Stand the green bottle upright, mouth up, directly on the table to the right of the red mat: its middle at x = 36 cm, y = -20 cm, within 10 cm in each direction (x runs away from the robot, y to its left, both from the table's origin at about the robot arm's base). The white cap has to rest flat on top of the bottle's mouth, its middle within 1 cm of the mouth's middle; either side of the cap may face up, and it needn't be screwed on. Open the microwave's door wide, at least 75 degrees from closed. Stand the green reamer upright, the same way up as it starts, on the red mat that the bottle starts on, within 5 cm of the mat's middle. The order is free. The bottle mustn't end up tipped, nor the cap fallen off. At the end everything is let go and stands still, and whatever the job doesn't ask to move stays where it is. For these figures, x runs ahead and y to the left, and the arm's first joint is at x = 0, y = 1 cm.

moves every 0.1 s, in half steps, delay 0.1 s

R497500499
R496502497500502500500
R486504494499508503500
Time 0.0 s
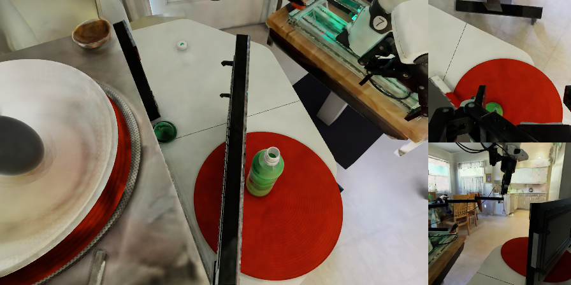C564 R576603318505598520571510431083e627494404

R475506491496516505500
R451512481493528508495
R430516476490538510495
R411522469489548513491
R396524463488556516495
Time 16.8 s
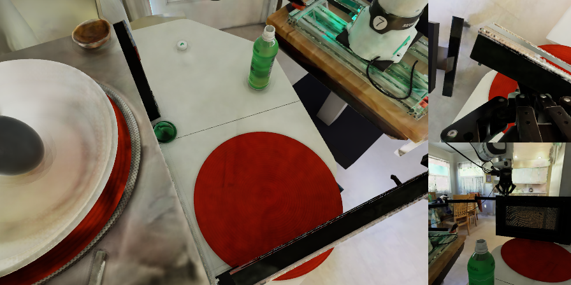C564 R593611292499600498441498419000e626495397

R516498496
R516496496
R516496496
R516496496
R517496498
R517498498
R517498498
R517498498
R517498498
R517498498
R517498498
R515498499
R511500499
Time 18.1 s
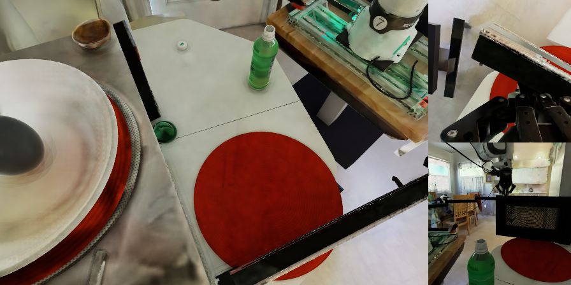C564 R594610292499600499440499420000e626495396

R506500499
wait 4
R500500504
R499500507
R489500526502498504514
R479500545501494506505
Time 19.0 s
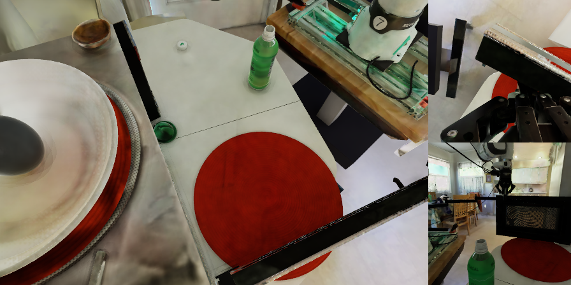C564 R595610292500600500440500420002e626495396

R451506574503486514511
R425510601504480520500
R388524608505474527519
R360536602504470529512
R339552580503468530521
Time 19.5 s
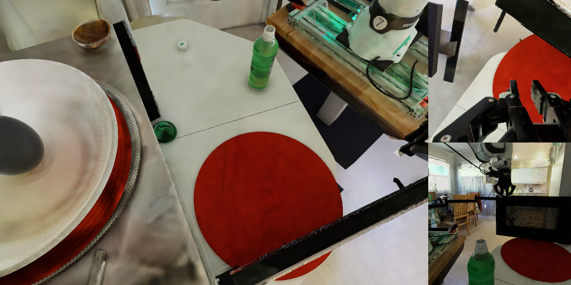C564 R586613302493600504446500416022e627495399

R328564560503468530512
R327572545503468528522
R331578536504466525514
R337582531505466522523
R338584528505466522516
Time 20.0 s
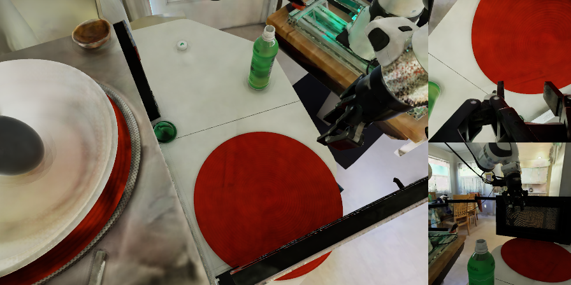C564 R550624314470595506464495407052e618496394

R342584528505468522520
R345584524502468521511
R349586527501468520521
R351586530503468519512
R355588535501470515511
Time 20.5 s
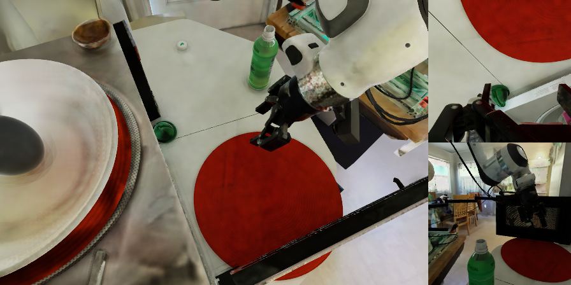C564 R519637324453588505483497402080e597501388

R358590535500472513500
R363590542499474512500
R370592545501474511500
R383588545500474509500
R394584543499476507500
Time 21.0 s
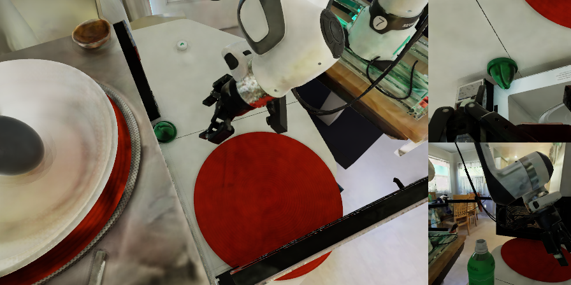C564 R493650334442581503495500400083e579510384

R419572532497478504500
R441562525497480499500
R468544513497484495500
R488532504496488493500
R505520497496490493500
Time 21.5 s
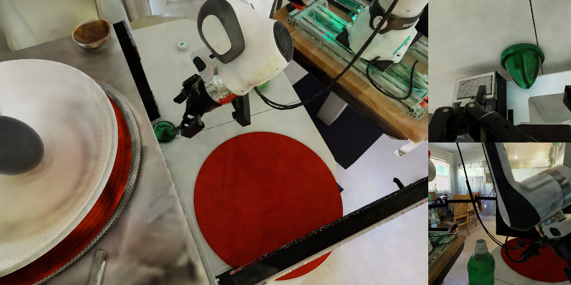C564 R476660342436577500503502400083e566520384

R515512494495490491500
R521508493497490490500
R522508495497492490500
R523508497497492490500
R526508497497492490500
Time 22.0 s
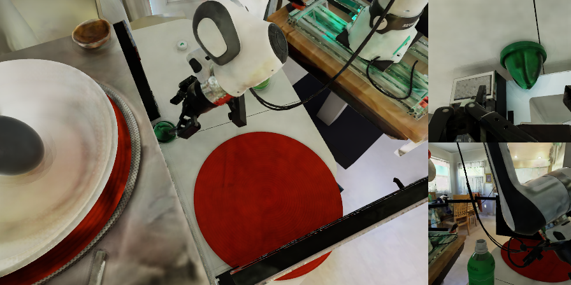C564 R474661342435576499503501400083e564522384

R526510497497492490500
R526510497497492490500
R526510497497492490500
R526510497497492490500
R526508497497492490500
R521508500498494492500
R515504503499496494500
R513504502500496496500
R512502501
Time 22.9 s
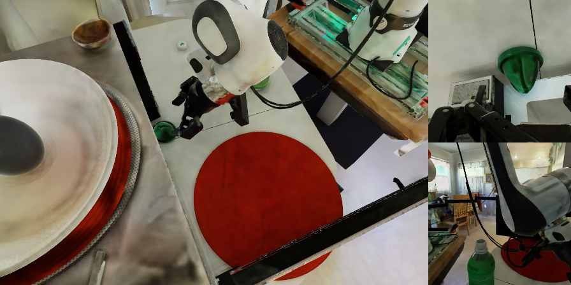C564 R476662341437578497506500400083e564522385

R512502501
R512502501
R512502501
R512502501
R511502503
R507500505
R506500506
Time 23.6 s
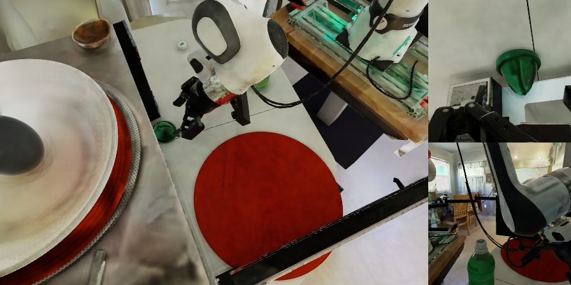C564 R477662341438579496507500400083e564522385

R505500504
R506500503
R505500502
R504502503
R503506501
R495522498502504499500
R486536496502508499500
R470552495500508500500
R454564495501506502500
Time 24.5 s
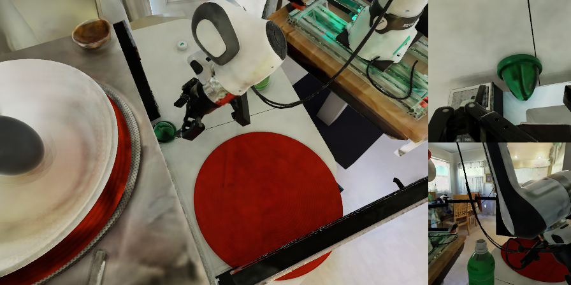C564 R477665341439579496506500400083e563524384

R448562496501506502495
R448558496501504502495
R456542494
R467528493
R476514493
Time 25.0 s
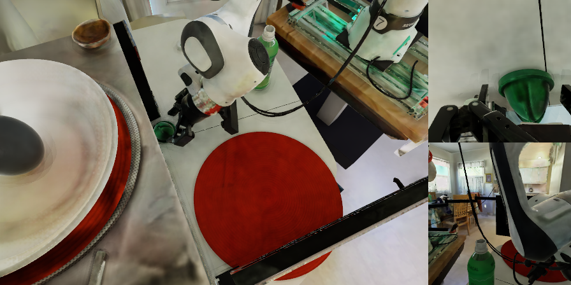C564 R471675341440580497504499400078e556532383

R483506493
R488502495
R491500496
R491500496
R491500496
R491500496
R492500498
R492500498
R494500497
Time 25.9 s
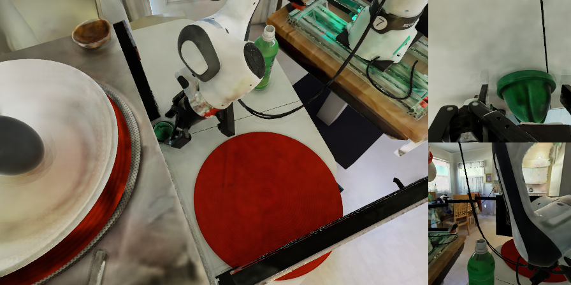C564 R469675341440580497504499400078e555534383

R495502498
R495502498
R495502498
R493500499
R493500499
R493500499
R496500500
R496500500
R496502500
R496502500
R496500500
R496500500
R496500500
R496500500
R496500500
R496500502
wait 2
